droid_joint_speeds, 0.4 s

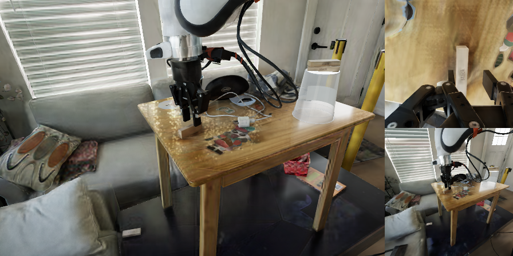R joints 13 19 15 -95 -6 113 -61, 580 278 45, -3 -2 -100, -100 -2 3, 41. Camera 147 599 310, 71 -52 -48, -62 -78 -7

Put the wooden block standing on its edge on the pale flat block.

[0.00, 0.02, -0.01, -0.04, -0.01, 0.07, 0.00, 0.52]
